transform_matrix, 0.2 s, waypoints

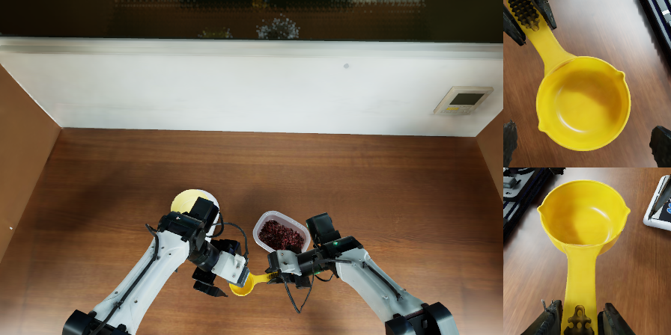R 210 -22 121, -21 82 -54, 97 22 -5, 20. L 203 79 150, -24 -52 -82, -93 35 6, 90. Camera 67 19 941, 50 2 -87, 4 -100 0
right matrix: -0.080 0.974 -0.210 0.210 0.534 0.220 0.816 -0.022 0.841 -0.047 -0.538 0.121; gripper: 0.020
left matrix: -0.262 -0.934 -0.245 0.203 -0.780 0.354 -0.517 0.079 0.569 0.056 -0.820 0.150; gripper: 0.090

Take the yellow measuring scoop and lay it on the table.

right matrix: -0.065 0.990 -0.125 0.222 0.534 0.141 0.834 -0.075 0.843 -0.013 -0.537 0.122; gripper: 0.008
left matrix: -0.119 -0.989 -0.092 0.201 -0.805 0.150 -0.574 0.110 0.581 0.005 -0.814 0.171
